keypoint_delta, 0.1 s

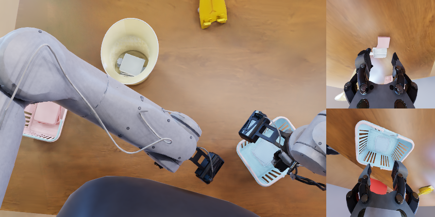R 289 929 65, 0 100 0, 61 0 80, 61. L 18 983 73, 0 100 0, -58 0 -81, 55. Camera 1055, 0 98 18, 100 0 0

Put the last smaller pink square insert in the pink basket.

R500500500497500496503500504 L502504494502500504498500496
